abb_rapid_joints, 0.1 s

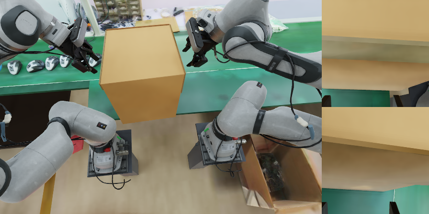R joints 47 -70 -24 -165 -7 121 -65, 266 -127 356, 15 45 -88, 96 13 23, 72. L joints -26 -62 33 -152 0 95 81, 254 273 365, -7 -47 -88, -100 2 7, 72. Camera -259 38 965, 43 -4 -90, -9 -100 0
T_ROB_R: MoveAbsJ [47.0,-69.5,-24.2,-165.3,-6.9,120.6,-65.3], vmax, fine, tool0;
T_ROB_R: g_MoveTo 71.6;
T_ROB_L: MoveAbsJ [-26.2,-62.2,33.1,-152.5,0.4,94.9,80.8], vmax, fine, tool0;
T_ROB_L: g_MoveTo 71.9;

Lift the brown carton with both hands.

T_ROB_R: g_MoveTo 71.4;
T_ROB_L: MoveAbsJ [-25.6,-63.2,33.7,-153.8,1.6,95.7,82.1], vmax, fine, tool0;
T_ROB_L: g_MoveTo 71.8;
